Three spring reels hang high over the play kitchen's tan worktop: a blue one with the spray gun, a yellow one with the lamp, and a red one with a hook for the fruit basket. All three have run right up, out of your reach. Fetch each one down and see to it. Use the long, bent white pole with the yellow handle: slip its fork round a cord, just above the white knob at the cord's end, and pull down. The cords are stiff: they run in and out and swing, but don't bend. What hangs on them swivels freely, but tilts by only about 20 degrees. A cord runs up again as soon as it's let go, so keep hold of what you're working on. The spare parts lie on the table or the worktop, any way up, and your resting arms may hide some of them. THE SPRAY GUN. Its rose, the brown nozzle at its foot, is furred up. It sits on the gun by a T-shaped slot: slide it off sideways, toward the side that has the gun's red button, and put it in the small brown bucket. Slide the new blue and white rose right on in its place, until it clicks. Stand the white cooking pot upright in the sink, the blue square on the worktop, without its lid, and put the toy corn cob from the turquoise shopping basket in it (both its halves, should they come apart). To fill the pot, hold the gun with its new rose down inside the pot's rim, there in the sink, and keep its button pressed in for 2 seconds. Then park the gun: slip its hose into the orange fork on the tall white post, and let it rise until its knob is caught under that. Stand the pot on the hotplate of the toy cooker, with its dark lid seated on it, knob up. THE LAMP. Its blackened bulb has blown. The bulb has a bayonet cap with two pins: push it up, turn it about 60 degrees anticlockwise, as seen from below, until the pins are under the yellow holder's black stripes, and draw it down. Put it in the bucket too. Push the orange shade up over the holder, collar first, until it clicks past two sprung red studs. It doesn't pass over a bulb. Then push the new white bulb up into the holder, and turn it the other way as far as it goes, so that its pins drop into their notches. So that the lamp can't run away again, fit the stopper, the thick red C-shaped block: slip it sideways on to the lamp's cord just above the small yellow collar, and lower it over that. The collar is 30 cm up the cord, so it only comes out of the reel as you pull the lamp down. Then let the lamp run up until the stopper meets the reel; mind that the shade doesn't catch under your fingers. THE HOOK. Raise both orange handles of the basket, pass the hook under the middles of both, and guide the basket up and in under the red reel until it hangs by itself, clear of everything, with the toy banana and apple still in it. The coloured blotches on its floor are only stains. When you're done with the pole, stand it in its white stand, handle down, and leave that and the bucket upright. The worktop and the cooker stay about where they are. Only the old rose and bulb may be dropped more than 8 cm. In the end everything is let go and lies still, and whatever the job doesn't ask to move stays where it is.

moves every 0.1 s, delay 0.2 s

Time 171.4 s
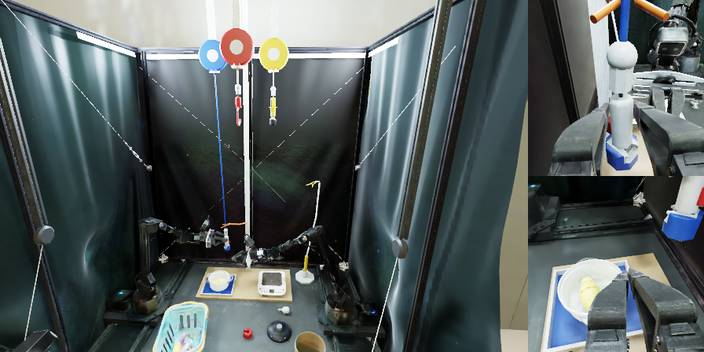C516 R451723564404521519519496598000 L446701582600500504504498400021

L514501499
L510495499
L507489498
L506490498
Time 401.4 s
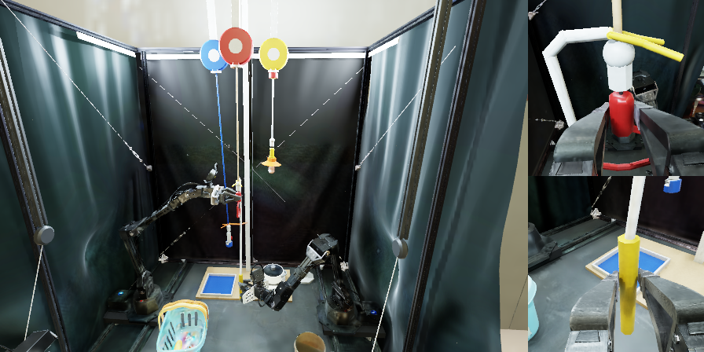C516 R470713505432508573573501568018 L473607511600502498498498400020

hold
L499498500
hold
R501499501 L499512500
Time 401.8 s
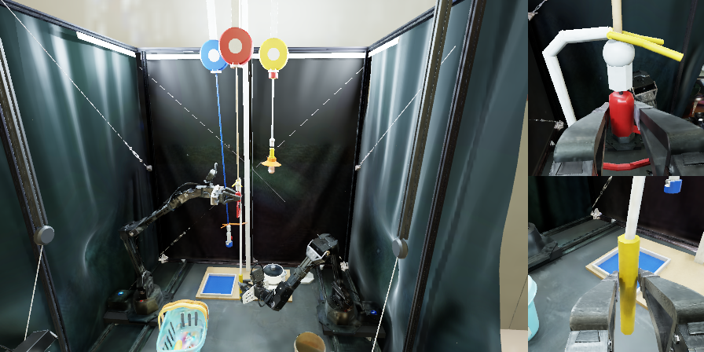C516 R470713505432508573573501568018 L473607510600502498498498400020

R500497500 L499524501
R500496500 L501535500
R500493499 L505544500
R499491506 L509550500499500505490
R499490513 L511552499499500506490
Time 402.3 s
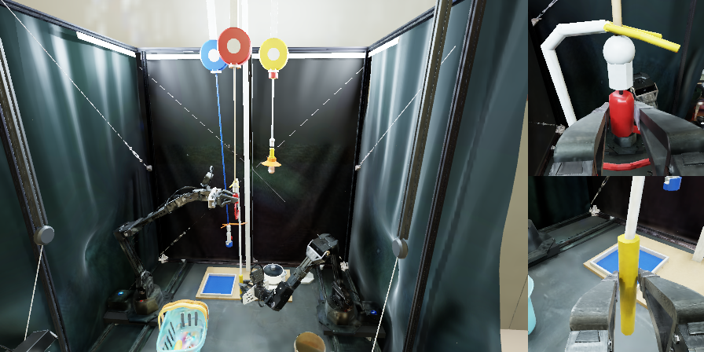C516 R471714505432509573573500568018 L470610511600497498498498400020

R499490522 L510552499499501506490
R500488530500501503490 L511554499499501506490
R499488536500501503490 L510554500499501505490
R499488538500500503490 L510554499499500505490
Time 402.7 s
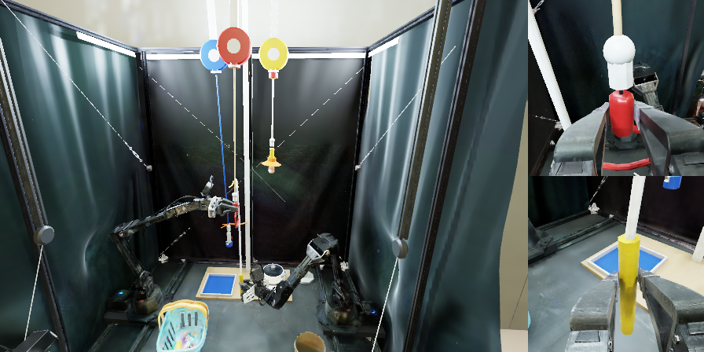C516 R471715509432510573573498568018 L470621511600497498498499400020

R500488542500500503490 L507548495498500506490
R500487544500500504490 L505542489499500506490
R500488542500501504490 L503537487500500506490
R514492524501509503490 L503533487501500505490
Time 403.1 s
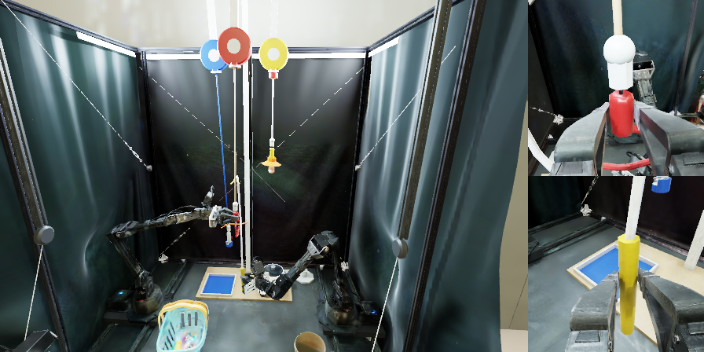C516 R471715521432511573573498568018 L470632510600497499499498400020

R528497507501517503490 L503531487502500506490
R522497497501513503490 L504526491502500506490
R524501490501511502490 L505525492503500506490
R530505490501513501490 L505525493502499506490
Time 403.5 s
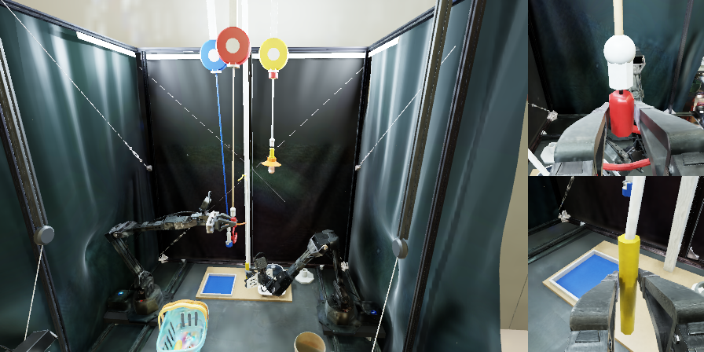C516 R477715529441510580581500559018 L468636506600496499498496400020

R535507488501514501490 L505526492501499506490
R537505487501513501490 L504525491502499506490
R540503490501514501490 L504525492503499506490
R542503492501514501490 L503524492503499506490
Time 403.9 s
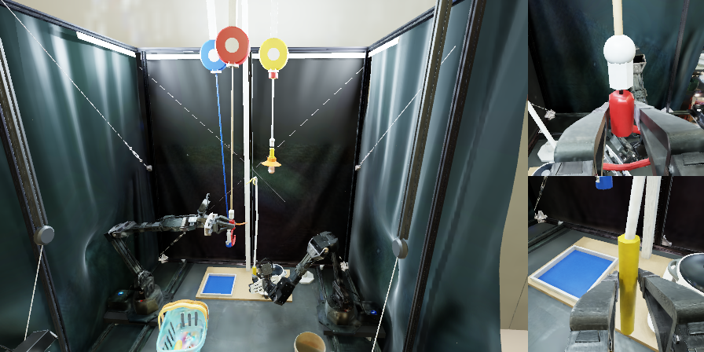C516 R488718525454510588588500547018 L466637503600496498498496400020

R528500495501509501490 L505523495502499505490
R529498498501508501490 L504524492502499505490
R535497501501510501490 L503525490502498505490
R542495502501511502490 L501526486502498505490
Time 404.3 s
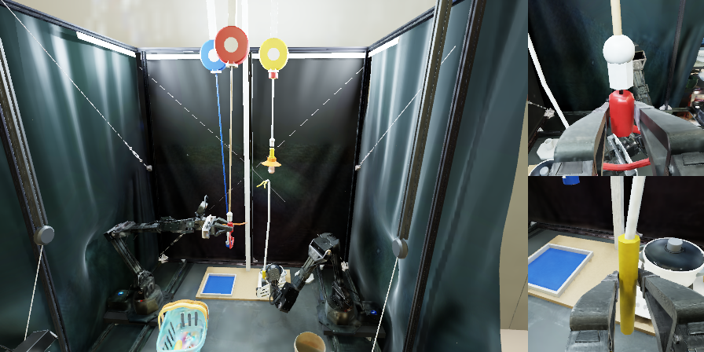C516 R500720522466510594594499534018 L465639500600497498498497400020

R528493501501507503490 L503523490502498505490
R528492504501507503490 L499525484503498505490
R533490508500508502490 L495529476502497505490
R540489510500509502490 L491531467502497505490
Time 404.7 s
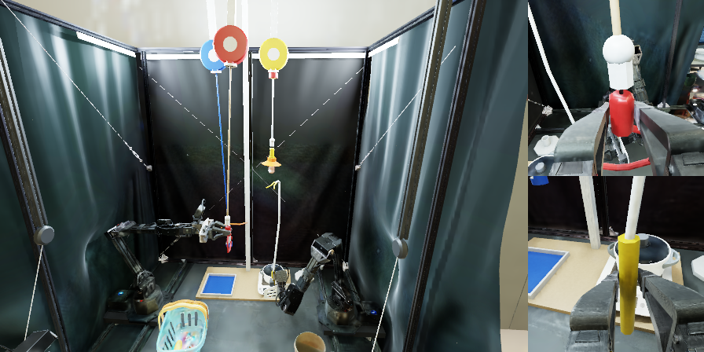C516 R512721522477509597597499524018 L463641496600497499499497400020

R528491507500506502490 L496526476503498504490
R527491510501506502490 L495526476503498504490
R531491514501507502490 L492527475502497504490
R537489517501508502490 L488529464502497504490
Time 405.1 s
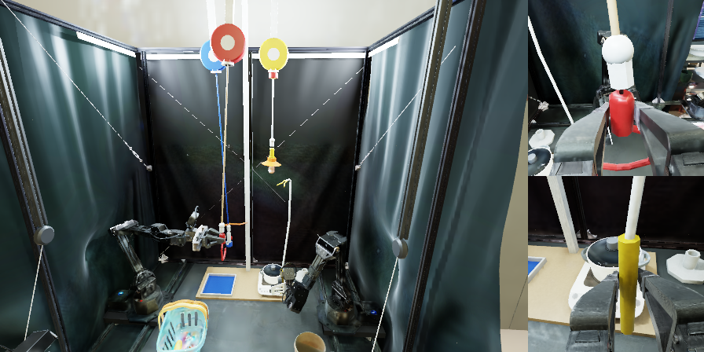C516 R523719524485510598599499515018 L458645487600498500500498400020

R527491513501506501490 L493525472502498504490
R526490515501505501490 L493525472503498504490
R530489520501505501490 L492528471503497504490
R536488524501507501490 L488530462503497504490
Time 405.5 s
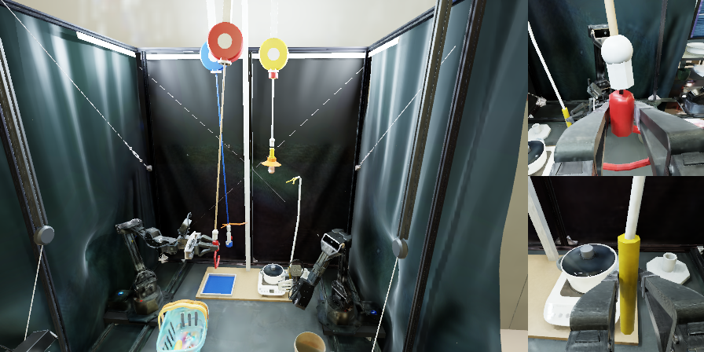C516 R533717527492510599600499508018 L453649478600498501501498400020

R526491518501506501490 L492526471503498503490
R525492519501505501490 L491525471503498503490
R527492523502504500490 L489526470503497503490
R531491528502505500490 L485529461504498503490
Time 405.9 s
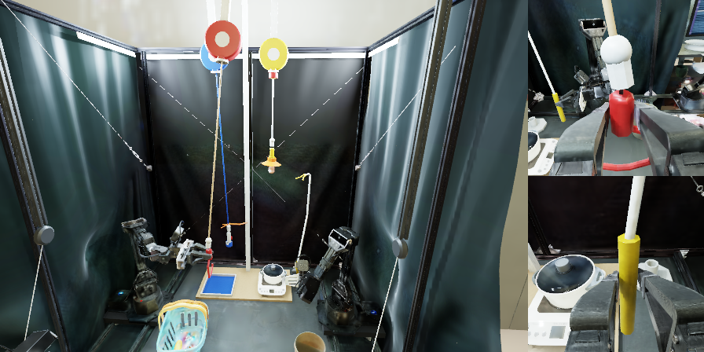C516 R543714533498510599600501502018 L448653469600499503503498400020

R522493521501504500490 L489524469504498503490
R521495522501503500490 L489524471504498503490
R521496524502502500490 L487525469503497502490
R526496529502503500490 L483526462502498502490
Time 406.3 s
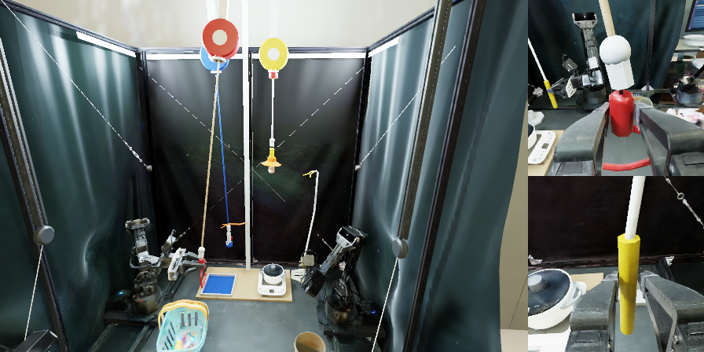C516 R552712540503510599600501497018 L442658460600500505505500400020

R519496522 L487522469
R513495524 L487523472502498501490
R509495529501501499490 L485526471502498501490
R510495535 L482530466502498501490
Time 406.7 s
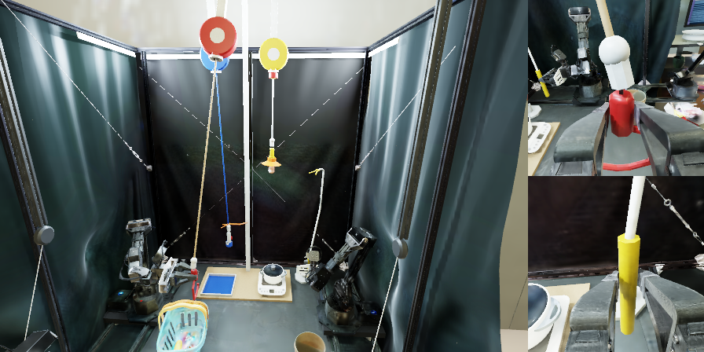C516 R560712548505510599600501495018 L437663451600501507507500400020

R508496527 L485525472503498501490
R499499527 L485529476503498501490
R490503530 L483533478502498501490
R488505536 L480539476502498501490
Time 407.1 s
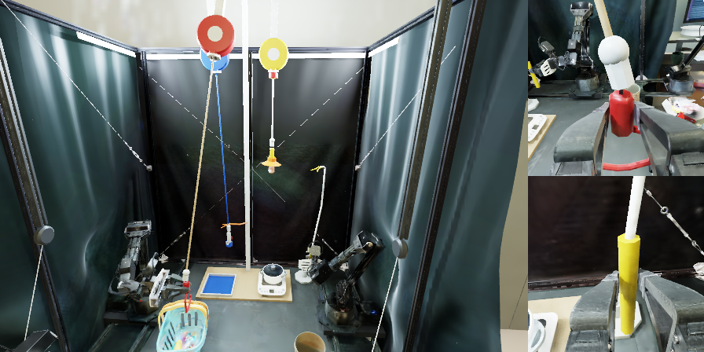C516 R564711558507510599600500493018 L432670442600501509509501400020

R488502529 L484532481503499501490
R491502519 L487533493503499501490
R493503511 L489534502503498500490
R496503509 L491535505503498500490
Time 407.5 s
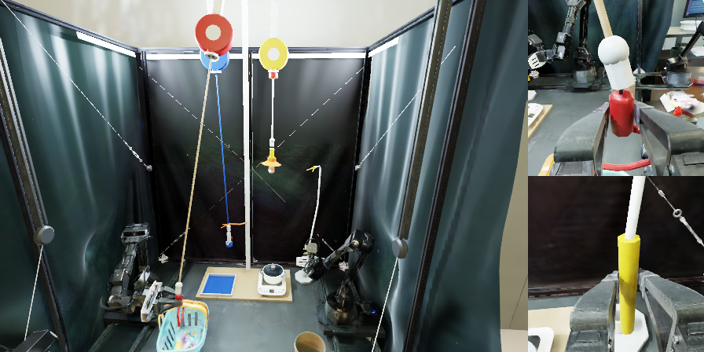C516 R562714568507510599600499493018 L426679436599502510510500401020

R497502508 L491531505504498500490
R498501507 L492526504504499500490
R498500506 L493523503504499501490
R498498505 L495518502503499500490
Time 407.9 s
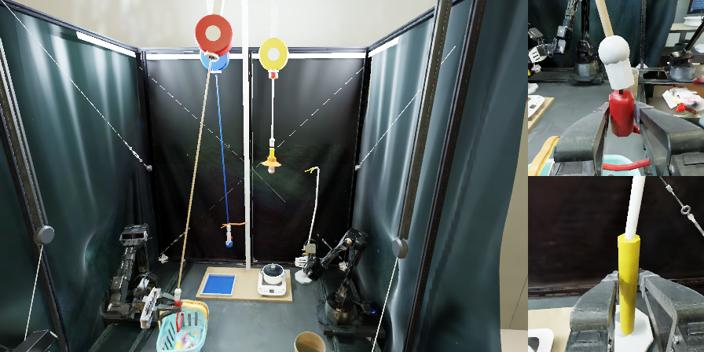C516 R561716570506510599600498494018 L424687438599501512512500401020

R498499506 L496513501
R498501507 L496510500
R499502508 L496508499503500500490
R499502508 L496508499503500500490
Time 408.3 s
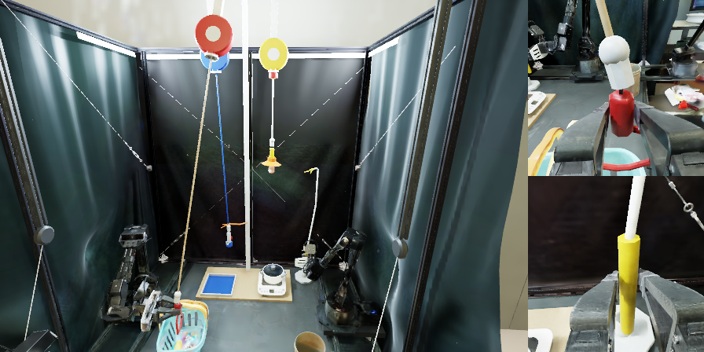C516 R561718571506511599600498494018 L424690439599502513513501401020

R499502508 L498505500
R499500507 L499503500
R499497506
R499496504
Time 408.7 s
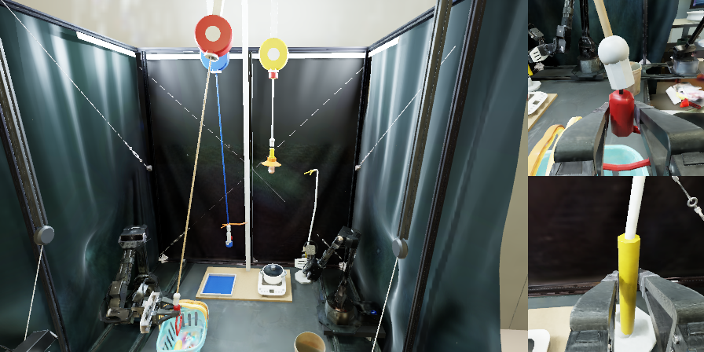C516 R561720573506511599600498495018 L423692439599501513513503401020

R499496503
R499495503
R499495503
R499497503
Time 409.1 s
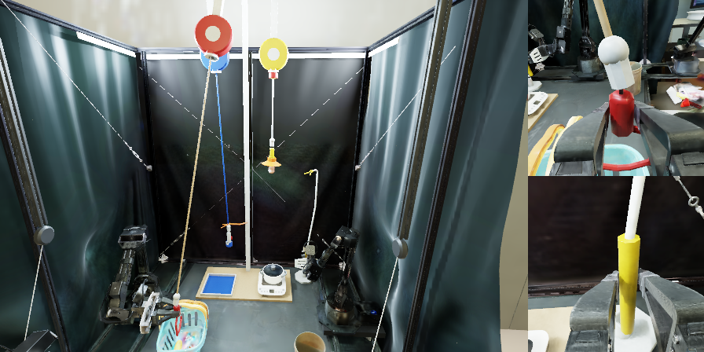C516 R561720574506511599600498494018 L423692439599501513513503401020

R500497502
hold
hold
hold
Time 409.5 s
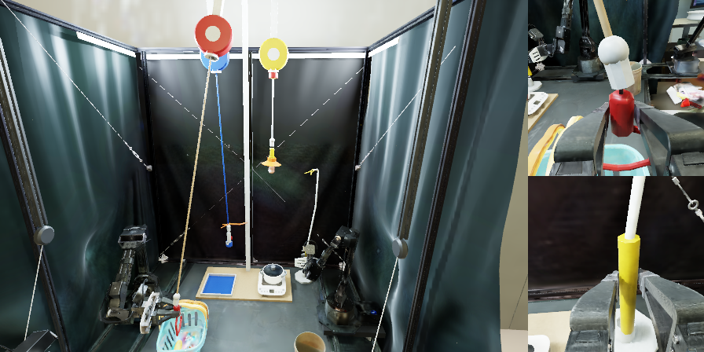C516 R561720574506509599600499494018 L423692439599501513513503401020

R499501503
R499502505
R500503506
R499504506
R499505506
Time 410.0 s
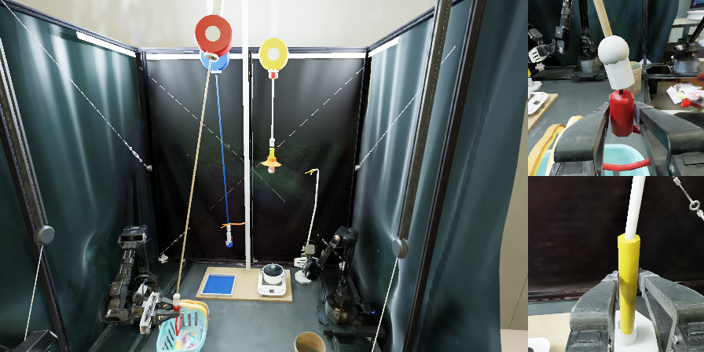C516 R561720575506509599600499494018 L423692439599501513513503401020

R499504505
R499505504
R500507503
R500508504
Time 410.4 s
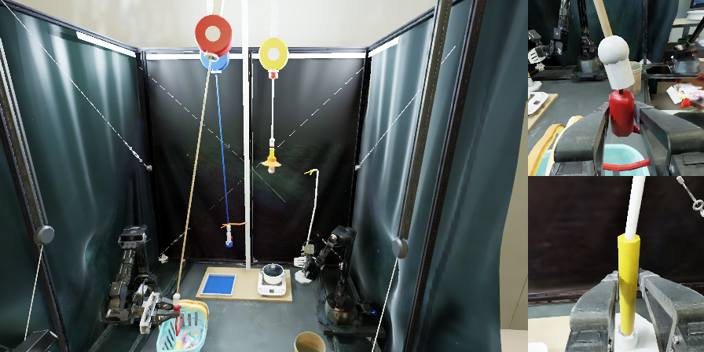C516 R560721577506509599600499494018 L423692439599501513513503401020

R501508504
R501507504
R501508503
R501508503
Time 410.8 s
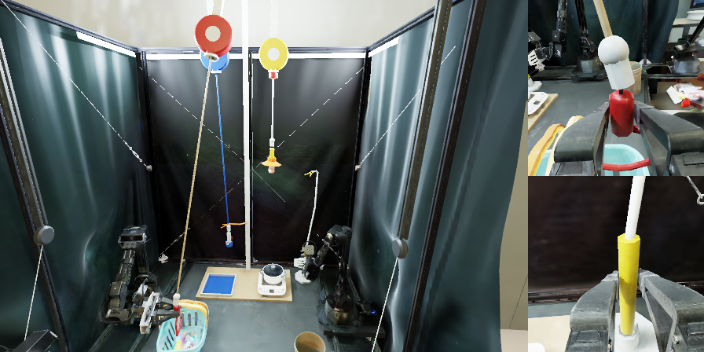C516 R560723579506509599600499494018 L423692439599501513513503401020

R500508503
R501508501
R501508499
R501507498
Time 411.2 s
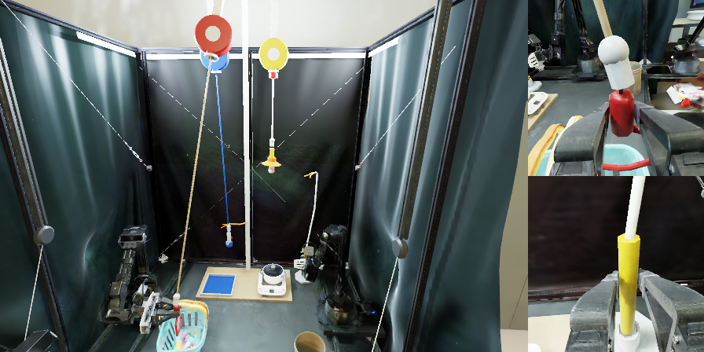C516 R560726580506509599600499494018 L423692439599501513513503401020

R501508498
R500509497
R500508497
R500508497
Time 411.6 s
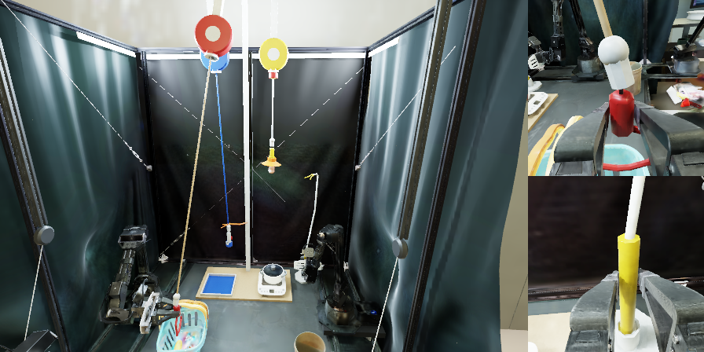C516 R561728580507509599600500493018 L423692439599501513513503401020

R500509497
R499508497
R499508497
R499509498
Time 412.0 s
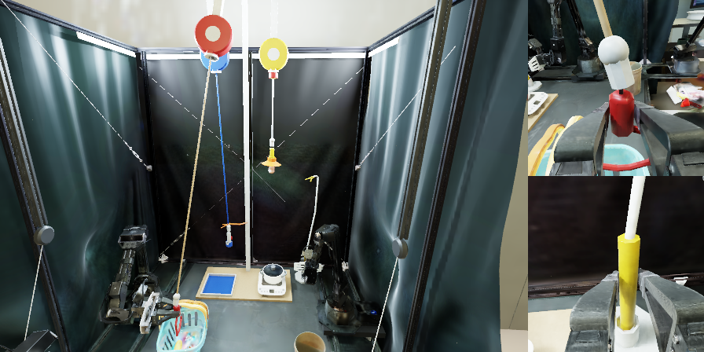C516 R561731580507509599600500493018 L423692439599501513513503401020

R499508498
R500508498
R500508498
R500508498
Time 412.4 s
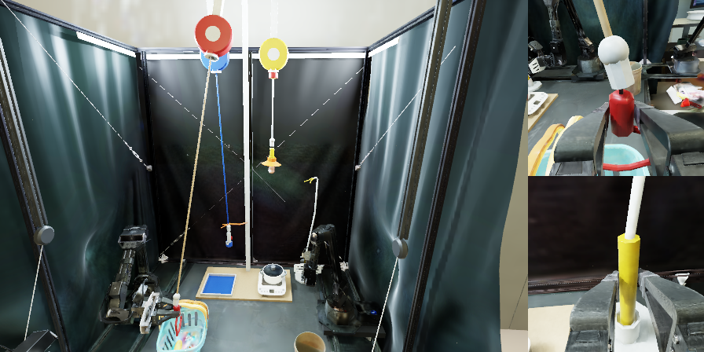C516 R561733580507509599600500493018 L423692439599501513513503401020

R500504498
R500502498
R500502498
R500502498
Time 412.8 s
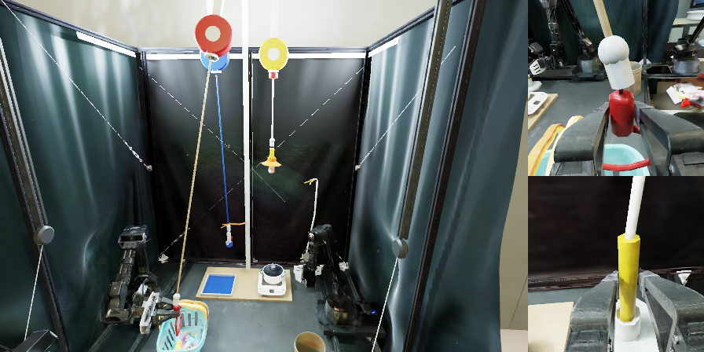C516 R561735580506509599600500494018 L423692439599501513513503401020

R500501498
R500501498
R500501498
hold
R499501498
hold
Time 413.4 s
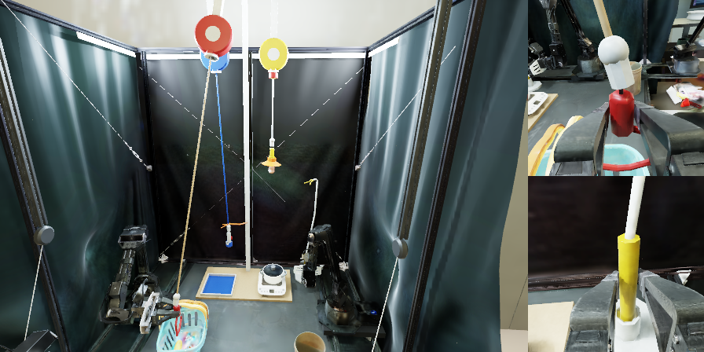C516 R561735580506509599600500494018 L423692439599501513513503401020

hold
hold
hold
R500500500500500500532
R500500500500500500532
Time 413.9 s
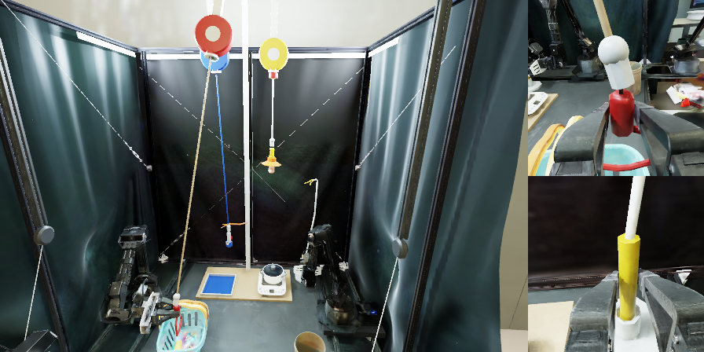C516 R561735579507509599600500493018 L423692439599501513513503401020

R501500500500500500526
R503500501500501500507
R503500501
R503499501
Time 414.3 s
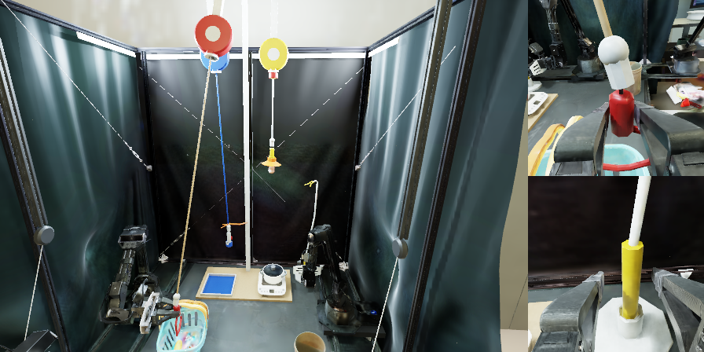C516 R560735579506509599600500494048 L423692439599501513513503401020

hold
hold
R502500500
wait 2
R501498486 L497501511
R500498470 L493502522
R496497474 L494501519
R495496471 L495500522
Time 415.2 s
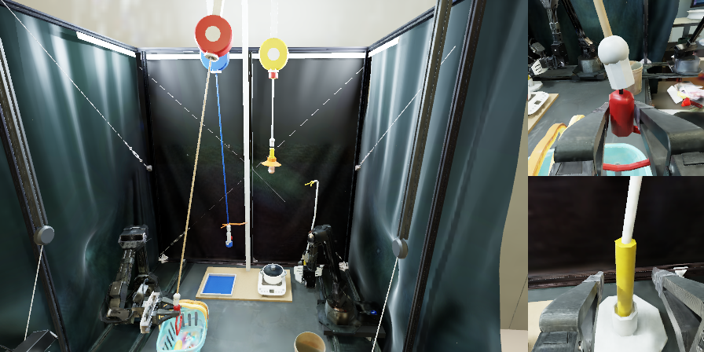C516 R561735577508510599600500492048 L422693441599501513513504401020

R501495467 L495500526
R497496473 L497499521
R498498487 L497499523
R502499497 L496500527
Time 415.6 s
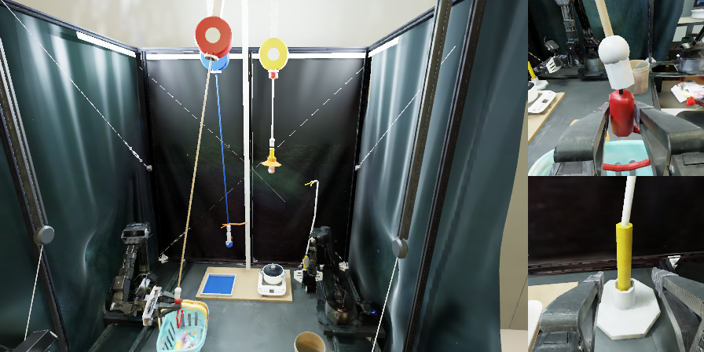C516 R560734566506509599600500494048 L421693449599501513512503401020

L495497528
L496493524
L497489519
L498486516
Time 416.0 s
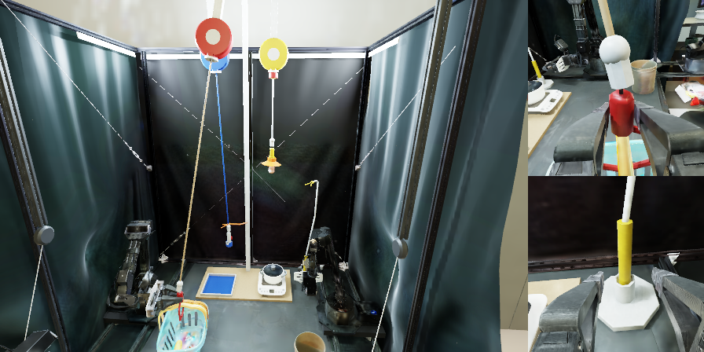C516 R560734564507509599600500493048 L420692457599501512512502401020

L499480510
L499476505
L500483501
L501480499
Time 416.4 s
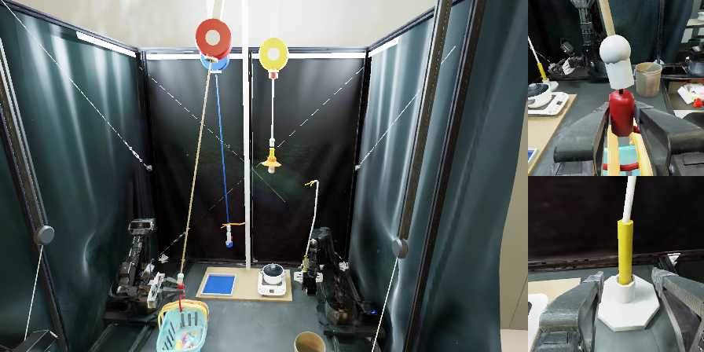C516 R560734564506509599600500494048 L419687462599502513513503401020

L501479499
L501478499
L501484499
L501485498
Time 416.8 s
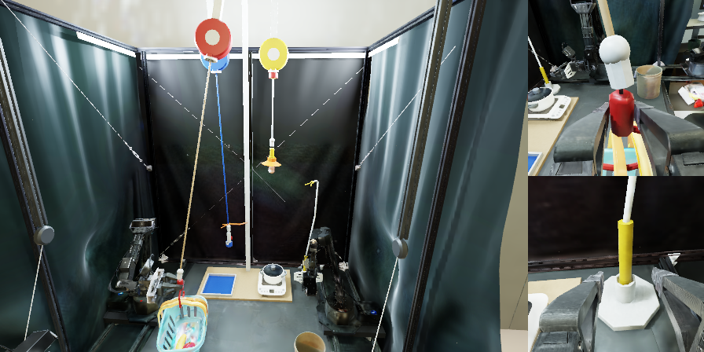C516 R559734564506509599600500494048 L419682462599502513512504401020

L501485499
L501485499
L501485500
L500485500
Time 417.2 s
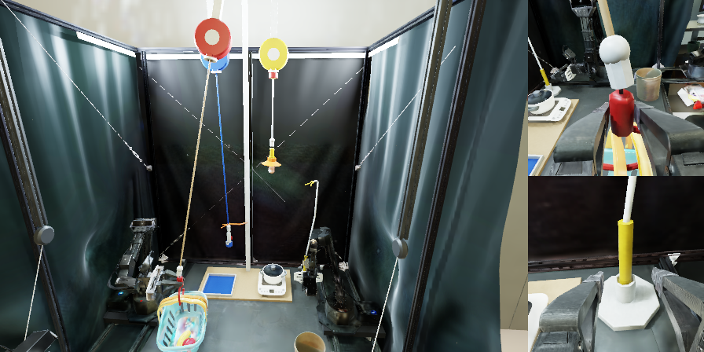C516 R559734564506509599600500494048 L419679462599502513512504401020

L501485500
L501487499
L501490499
L501493499
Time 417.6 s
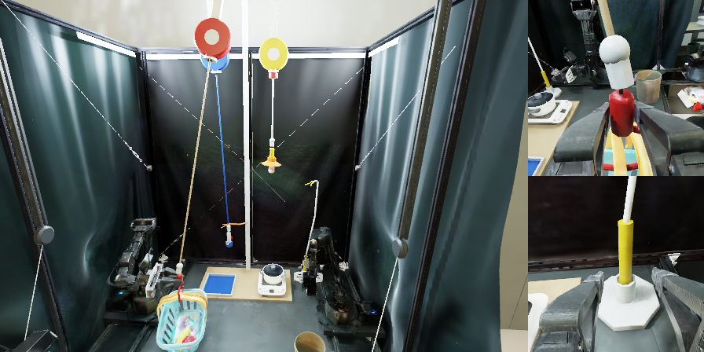C516 R559734564506509599600500494048 L419676462599502513513504401020

L501493499
L501493500
L501494500
L501495500
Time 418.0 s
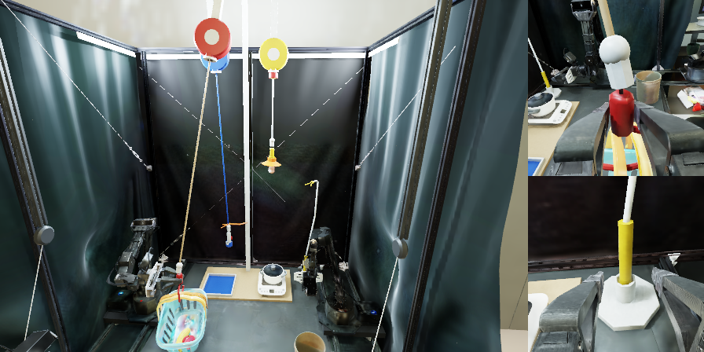C516 R559734564506509599600500494048 L419675462599502513512504401020

L500497500
hold
hold
hold
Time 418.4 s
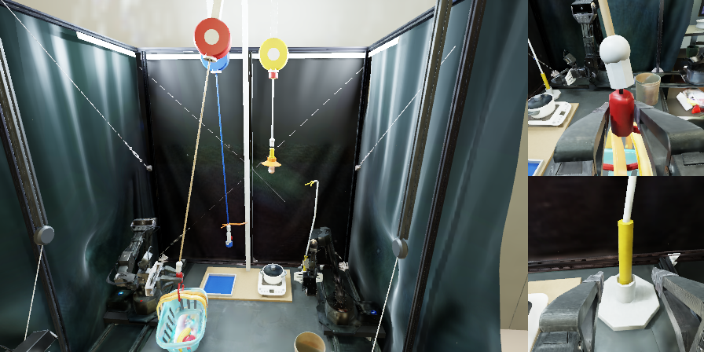C516 R559734564506509599600500494048 L419674461599501513513503401020

hold
L507484507500499500490
L514469515
L520460523
L522459526498498499490
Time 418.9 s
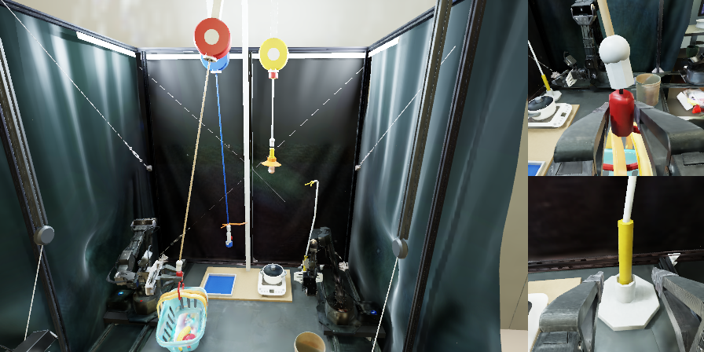C516 R559734564506509599600500494048 L420671462599502512512504401020

L524460527
L525461528499498499490
L525462529
L525464529
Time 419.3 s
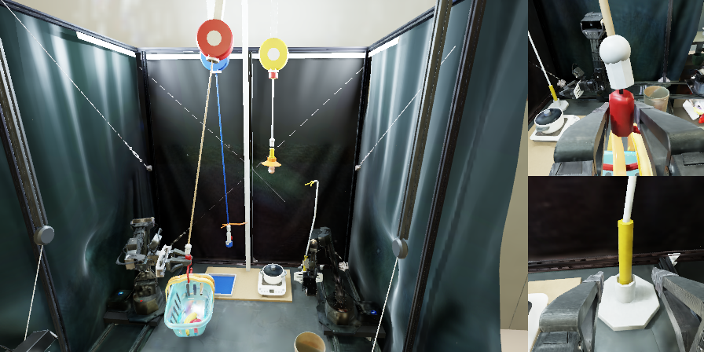C516 R559734564506509599600500494048 L428657470599501514514504401020

L526464529499498500490
L526464529
L527465530
L527466530498499499490
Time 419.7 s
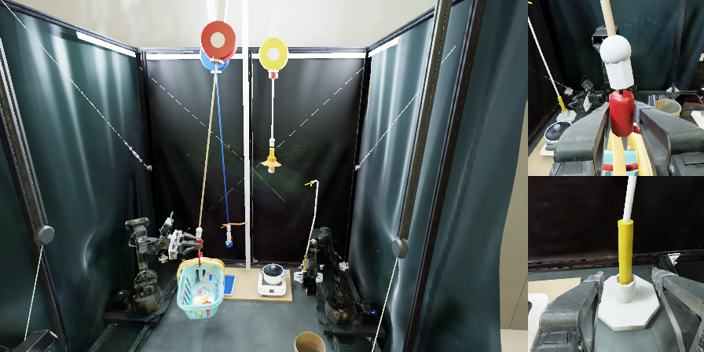C516 R559734564506509599600500494048 L437644480599501516516504401020

L528467530
L528467530
L528468530498499500490
L528467530
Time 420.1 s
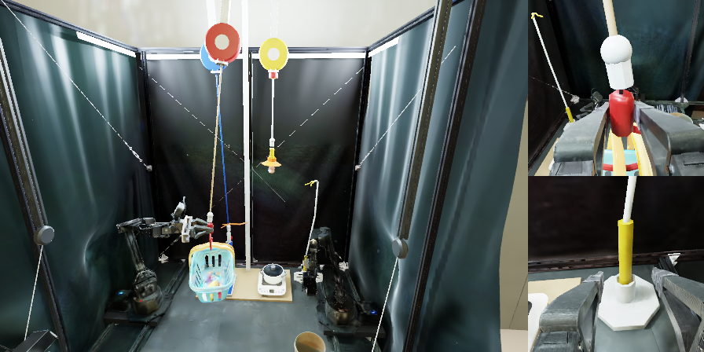C516 R559734564506509599600500494048 L447632490599501517517504402020

L528467530498499499490
L528467530
L528467531497499499490
L526464532497499498490
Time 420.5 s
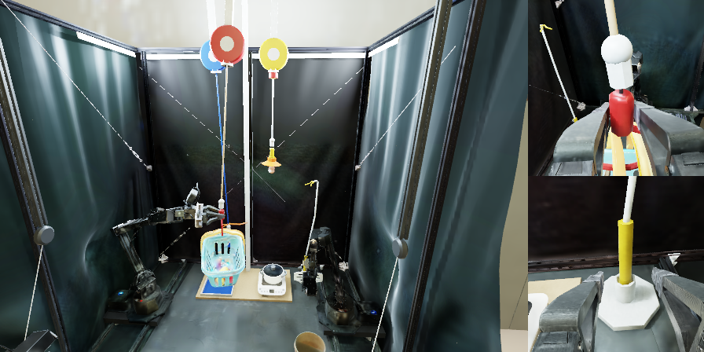C516 R559734564506509599600500494048 L458621500598502519519504402020

L526464532497499498490
L526464532497499498490
L525463531497499498490
L524462531497499498490
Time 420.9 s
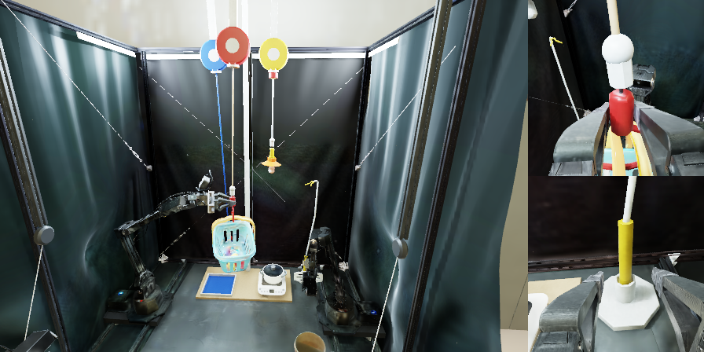C516 R559734564506509599600500494048 L468610510598502520520504402020

L515475521497499498490
L504486511498500498490
L498493503
L497495502
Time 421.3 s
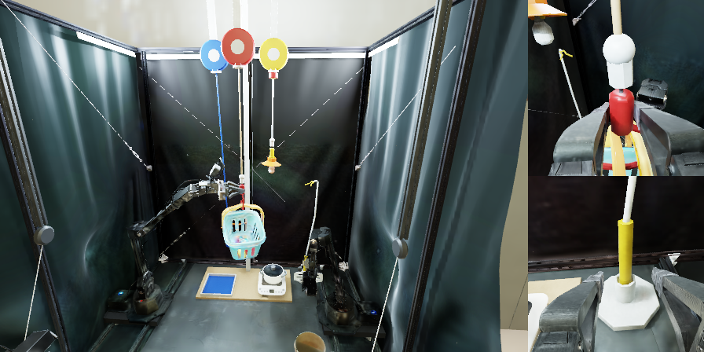C516 R559734564506509599600500494048 L477601518598502522522503402020

L497495504
L497496504
L497497504
L498497502
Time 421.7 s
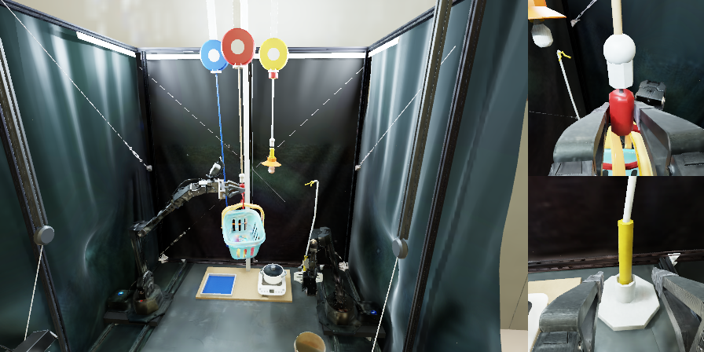C516 R559734564506509599600500494049 L477600518598502521521502402020

L498497501
L498498500
L498498500
hold
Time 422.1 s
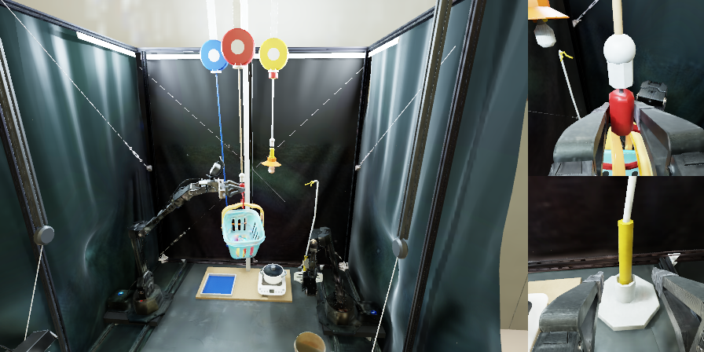C516 R559734564506509599600500494049 L477600519598501521521502402020

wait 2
L499500500500499500540
L500500500500499500540
L500500499499500500534
L500501498499501500514
L500500498
hold
